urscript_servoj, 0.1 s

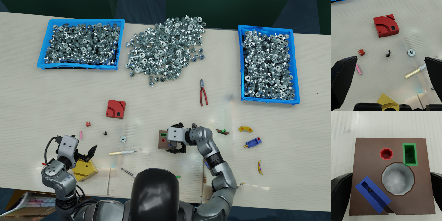R joints -50 -26 32 21 -1 15 68, 288 -14 21, -1 70 -71, 100 1 0, 82. L joints -6 49 53 -42 0 86 -82, 224 282 176, 75 -30 -59, -35 -94 3, 82. Camera 42 -8 1158, 31 1 -95, 7 -100 1
servoj([-0.8787, -0.4599, 0.5604, 0.3635, -0.0118, 0.2537, 1.1830]) # right
rq_move(0) # right
servoj([-0.1055, 0.8598, 0.9192, -0.7283, -0.0007, 1.4928, -1.4228]) # left
rq_move(0) # left

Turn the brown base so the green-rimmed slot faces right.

servoj([-0.8832, -0.4340, 0.5758, 0.3901, -0.0251, 0.2416, 1.1652]) # right
